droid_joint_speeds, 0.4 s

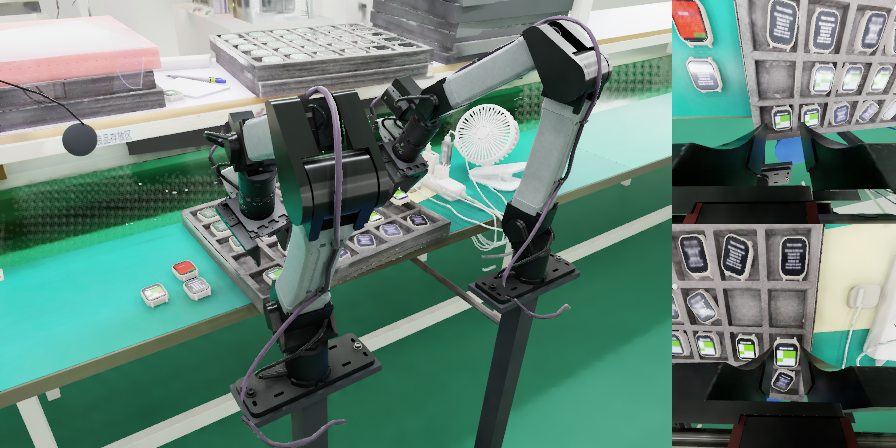R joints 12 84 49 -24 2 7, 320 -165 67, 53 8 -85, 9 -100 -3, 39. L joints -7 64 41 -41 4 -15, 225 183 81, 43 -12 -90, 9 -98 18, 51. Camera -495 484 584, 74 -45 -50, -52 -85 0

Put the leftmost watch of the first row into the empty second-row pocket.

[-0.01, -0.01, 0.01, 0.00, 0.00, 0.00, 0.69, -0.03, 0.02, -0.09, 0.09, -0.01, -0.04, 0.42]
